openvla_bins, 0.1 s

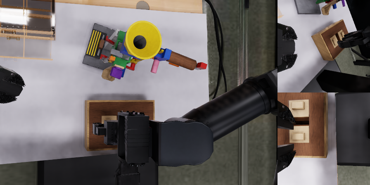R -81 98 734, -30 4 95, -95 -1 -30, 32. L -293 -6 614, 43 33 84, -50 86 -9, 0. Camera 876, 30 -4 -95

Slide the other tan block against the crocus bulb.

126 127 131 128 128 128 102 128 128 128 128 128 128 0
